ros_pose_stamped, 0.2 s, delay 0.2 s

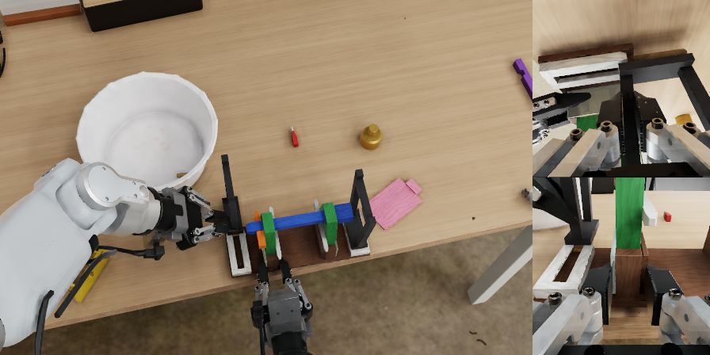R 527 -14 22, 98 -8 -17, -8 -100 1, 24. L 580 36 51, 3 -66 -75, 99 -7 10, 11. Camera 181 80 1010, 44 -11 -89, -24 -97 0
right_pose: {position: {x: 0.5274, y: -0.0144, z: 0.0219}, orientation: {x: 0.765, y: -0.028, z: 0.643, w: 0.026}}
right_gripper: {position: 0.0239}
left_pose: {position: {x: 0.5799, y: 0.0356, z: 0.0508}, orientation: {x: 0.698, y: 0.623, z: -0.223, w: 0.273}}
left_gripper: {position: 0.0107}

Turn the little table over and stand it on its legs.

right_pose: {position: {x: 0.5270, y: -0.0137, z: 0.0227}, orientation: {x: 0.765, y: -0.028, z: 0.643, w: 0.025}}
right_gripper: {position: 0.0000}
left_pose: {position: {x: 0.5520, y: 0.0378, z: 0.0502}, orientation: {x: 0.698, y: 0.623, z: -0.224, w: 0.273}}
left_gripper: {position: 0.0000}
